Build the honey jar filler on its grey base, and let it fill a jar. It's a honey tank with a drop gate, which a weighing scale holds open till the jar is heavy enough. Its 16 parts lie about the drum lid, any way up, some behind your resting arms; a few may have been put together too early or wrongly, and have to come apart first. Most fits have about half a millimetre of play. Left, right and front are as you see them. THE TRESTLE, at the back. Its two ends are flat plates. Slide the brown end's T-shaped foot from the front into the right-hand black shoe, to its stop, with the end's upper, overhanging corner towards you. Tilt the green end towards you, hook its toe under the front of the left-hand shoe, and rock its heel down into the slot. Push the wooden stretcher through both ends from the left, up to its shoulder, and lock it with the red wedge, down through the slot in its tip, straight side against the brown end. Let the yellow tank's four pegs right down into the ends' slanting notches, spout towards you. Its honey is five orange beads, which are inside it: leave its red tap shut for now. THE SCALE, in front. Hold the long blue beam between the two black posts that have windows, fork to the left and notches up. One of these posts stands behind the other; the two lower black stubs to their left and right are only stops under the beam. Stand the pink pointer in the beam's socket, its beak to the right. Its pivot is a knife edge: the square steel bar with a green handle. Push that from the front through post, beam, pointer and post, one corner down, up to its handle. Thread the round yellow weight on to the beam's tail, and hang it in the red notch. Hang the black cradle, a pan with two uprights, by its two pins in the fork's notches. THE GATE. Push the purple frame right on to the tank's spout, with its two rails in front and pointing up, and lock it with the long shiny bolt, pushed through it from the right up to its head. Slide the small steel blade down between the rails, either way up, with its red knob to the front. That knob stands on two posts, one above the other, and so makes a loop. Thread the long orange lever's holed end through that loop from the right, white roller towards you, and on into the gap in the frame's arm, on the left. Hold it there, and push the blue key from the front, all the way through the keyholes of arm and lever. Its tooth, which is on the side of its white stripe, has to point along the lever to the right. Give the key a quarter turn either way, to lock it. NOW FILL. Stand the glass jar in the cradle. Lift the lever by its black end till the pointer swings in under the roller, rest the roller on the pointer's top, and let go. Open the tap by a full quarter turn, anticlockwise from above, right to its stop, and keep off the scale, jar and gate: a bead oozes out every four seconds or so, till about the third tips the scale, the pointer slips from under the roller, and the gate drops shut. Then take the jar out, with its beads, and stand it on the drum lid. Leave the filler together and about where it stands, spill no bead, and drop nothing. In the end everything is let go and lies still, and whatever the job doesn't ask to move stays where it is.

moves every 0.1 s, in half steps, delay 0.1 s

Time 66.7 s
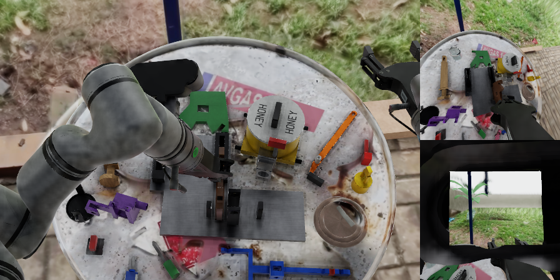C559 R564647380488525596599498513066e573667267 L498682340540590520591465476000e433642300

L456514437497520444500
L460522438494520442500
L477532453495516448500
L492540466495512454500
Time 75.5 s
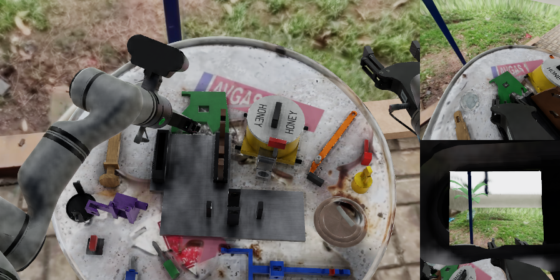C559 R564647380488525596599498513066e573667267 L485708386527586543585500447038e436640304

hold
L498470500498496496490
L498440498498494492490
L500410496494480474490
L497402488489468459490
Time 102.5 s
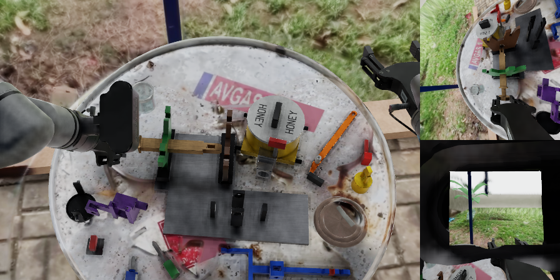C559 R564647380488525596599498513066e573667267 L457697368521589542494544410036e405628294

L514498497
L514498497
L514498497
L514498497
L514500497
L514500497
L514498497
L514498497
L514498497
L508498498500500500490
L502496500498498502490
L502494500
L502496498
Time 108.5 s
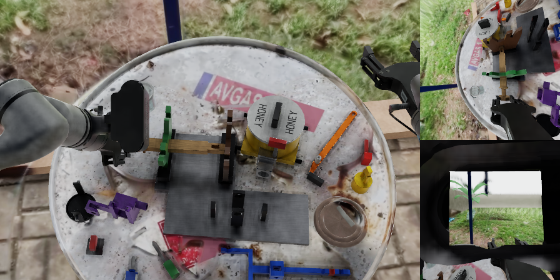C559 R564647380488525596599498513066e573667267 L459697367517589541494543410036e407627296

L514498499
L514498499
L514498499
L514498499
L514498499
L514498499
L514498499
L514498499
L514498499
L514498499
L514498499
L514498499
L514498499
L510498499502502500490
L506498500
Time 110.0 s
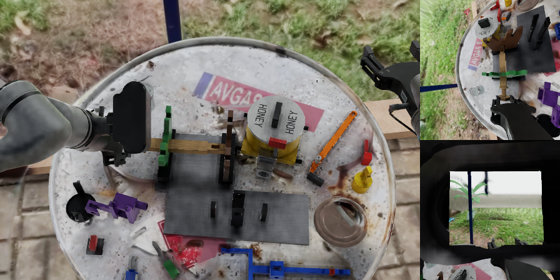C559 R564647380488525596599498513066e573667267 L459697368517589542493544410036e408627296

L500498498504502500490
L494498498506500502490
L494498500
L492500500
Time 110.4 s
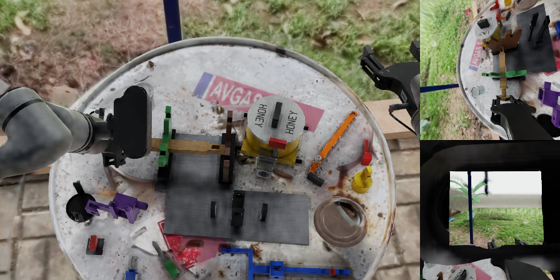C559 R564647380488525596599498513066e573667267 L460697367516588545493546412036e407628295

L488500501502500502490
L488500501
L490500501
L490500501
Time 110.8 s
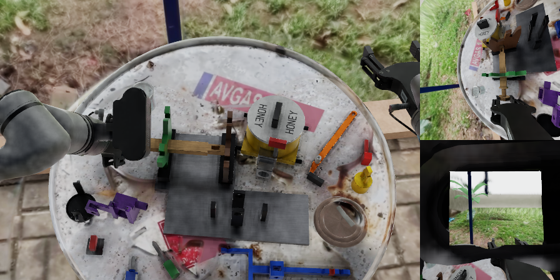C559 R564647380488525596599498513066e573667267 L459697367517588545492547412036e406628294

L490502503
L492502502
L490500501
L492500500
L494500500
L496502500
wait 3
L494500500502498500490
L492500499504498502490
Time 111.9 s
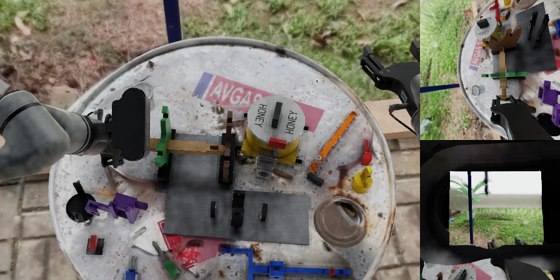C559 R564647380488525596599498513066e573667267 L459697367516588546492547412036e406628294

L492500499
L492502500
L496502500
L500502500
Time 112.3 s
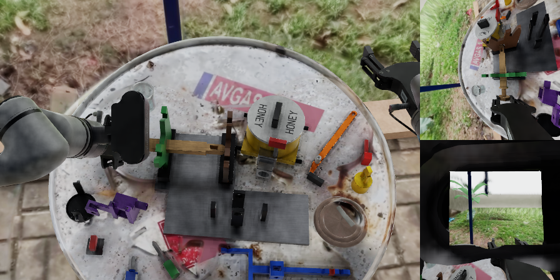C559 R564647380488525596599498513066e573667267 L459697367516587547493549413036e405628294

L504502500
L508500500
L512500499
L514500499
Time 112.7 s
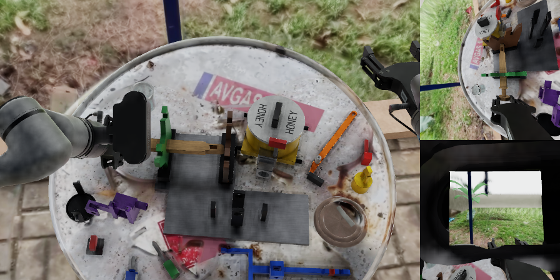C559 R564647380488525596599498513066e573667267 L459697367514587547493548413036e406629294

L512500499
L512500499
L512500497
L510498497
L510498497
L512498497
L510500497
L508500500
L508500500
L506500500
L506500500
L506500500
L506500500
L504498500
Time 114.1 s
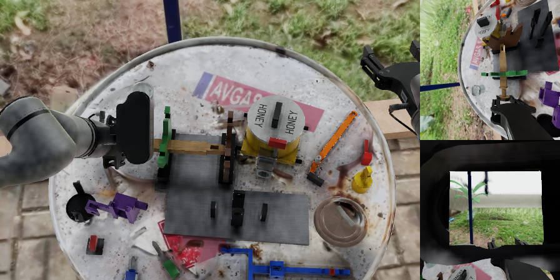C559 R564647380488525596599498513066e573667267 L459697367514587547493548413036e407629295

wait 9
L502498498502498502490
L502498498502496504490
L502498498
hold
L500498498
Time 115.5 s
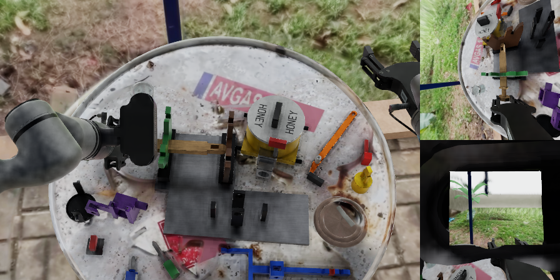C559 R564647380488525596599498513066e573667267 L459697367512587548493549413036e407629295

hold
L500500498
hold
L500502498
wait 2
L500502500
hold
L500502502
hold
L500500500
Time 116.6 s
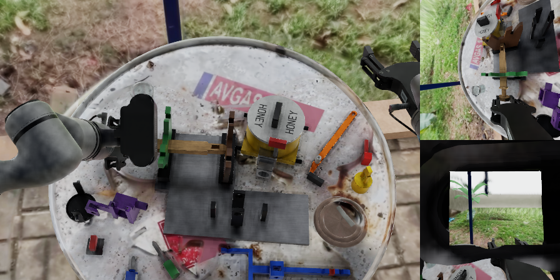C559 R564647380488525596599498513066e573667267 L459697367512587548493549413036e407629295

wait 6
L502500498
L504500498
L506500500
L508500500
L508500500
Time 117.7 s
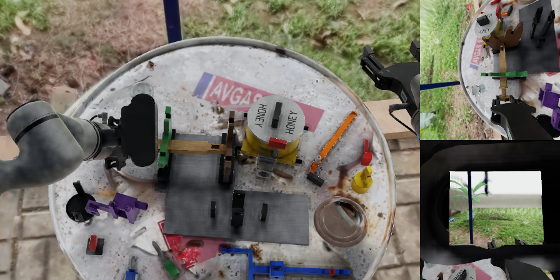C559 R564647380488525596599498513066e573667267 L459697367511587548493549413036e408629295

L508498500
L508498500
L508500500
L508500500
L508498500
L508498498
L508500498
L508500500
L508498500
L508498500
L508500500
L508500500
L504496500502500504490
L502494500503498510490
L502494500502500508490
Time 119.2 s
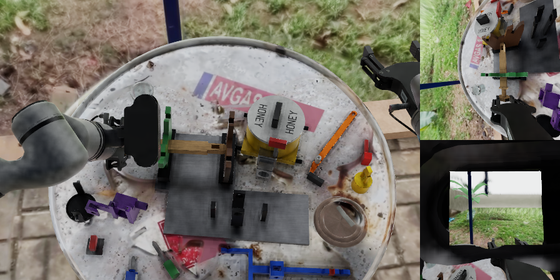C559 R564647380488525596599498513066e573667267 L459697367508587549493549413036e409629296

L502494498
L502498498
L502500498
L502500498
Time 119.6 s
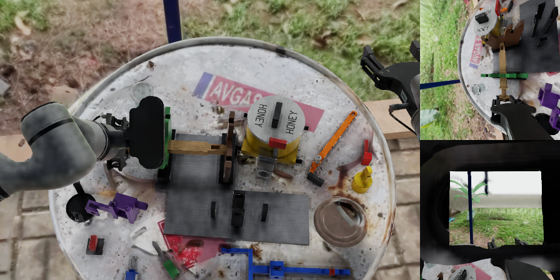C559 R564647380488525596599498513066e573667267 L459696367506587549492550414036e409628297

L502502496
L502504498
L502504498
L502504500
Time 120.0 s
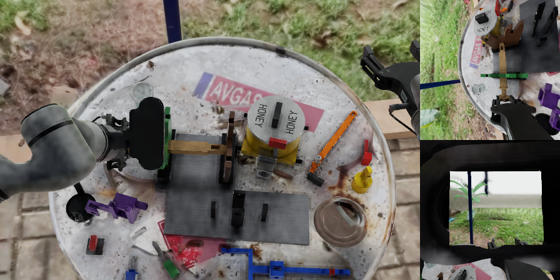C559 R564647380488525596599498513066e573667267 L459696367506586550492550414036e409629297

L502504502
L502504502
L502502502
L502498502
